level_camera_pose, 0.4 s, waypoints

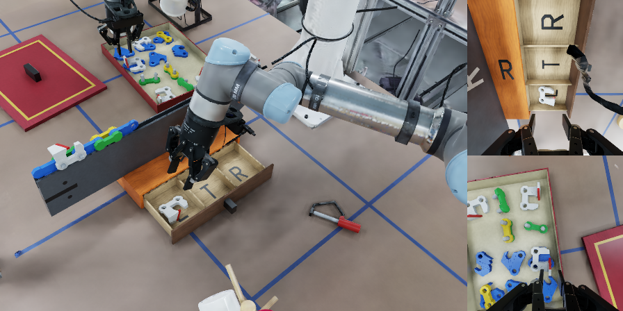R -277 832 1145, 0 100 0, -89 0 -46, 30. L -66 788 622, -30 91 -27, 66 0 -75, 55. Camera 904, 5 75 66, 100 -7 0
R431708536500600500411500454030 L483697405470591473566500425055

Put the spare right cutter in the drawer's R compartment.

R430708537500600500411500454030 L483697405469591473566500425056
